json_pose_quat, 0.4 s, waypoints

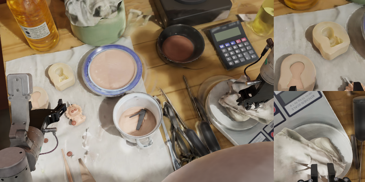R 313 -280 143, -5 0 -100, 6 100 0, 12. L 455 204 96, 78 -14 -61, -17 -98 1, 71. Camera 102 55 810, 42 -11 -90, -25 -97 0
{"right": {"position": [0.313, -0.280, 0.143], "rotation": [0.026, -0.029, -0.999, -0.001], "gripper": 0.012}, "left": {"position": [0.455, 0.204, 0.096], "rotation": [0.044, 0.894, -0.075, 0.440], "gripper": 0.071}}

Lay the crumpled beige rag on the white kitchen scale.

{"right": {"position": [0.313, -0.279, 0.125], "rotation": [0.026, -0.025, -0.999, -0.002], "gripper": 0.000}}
